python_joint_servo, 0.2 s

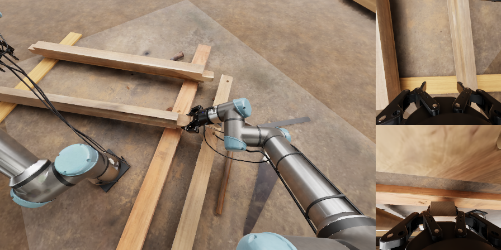R joints 125 -48 85 -135 -43 -79, 411 252 87, -33 66 -68, -89 -46 -1, 62. L joints 166 -51 60 -99 -90 -34, 63 1189 166, 0 -1 -100, -94 -33 0, 88. Camera 153 30 761, 34 27 -90, 62 -79 0
right.servo_j([2.175, -0.845, 1.488, -2.362, -0.759, -1.380])
right.gripper.move(0.062)
left.servo_j([2.892, -0.881, 1.045, -1.730, -1.572, -0.595])
left.gripper.move(0.088)

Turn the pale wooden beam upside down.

right.servo_j([2.177, -0.834, 1.492, -2.368, -0.758, -1.379])
right.gripper.move(0.023)
